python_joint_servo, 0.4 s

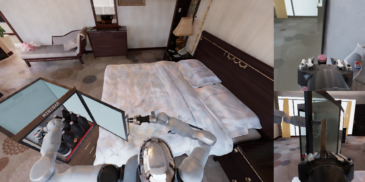R joints 6 46 -43 110 69 -11 -29, 389 151 419, -2 99 -14, 100 2 0, 17. L joints 140 0 -99 -65 -125 2 -66, 296 962 309, -6 84 -54, 100 7 1, 54. Camera -68 73 1261, 70 0 -72, 1 -100 1
right.servo_j([0.097, 0.796, -0.756, 1.922, 1.201, -0.197, -0.511])
right.gripper.move(0.017)
left.servo_j([2.452, -0.006, -1.735, -1.126, -2.175, 0.036, -1.158])
left.gripper.move(0.054)

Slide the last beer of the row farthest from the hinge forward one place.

right.servo_j([0.097, 0.791, -0.754, 1.922, 1.202, -0.195, -0.512])
right.gripper.move(0.000)
left.servo_j([2.413, -0.055, -1.781, -1.254, -2.141, 0.072, -1.261])
left.gripper.move(0.056)
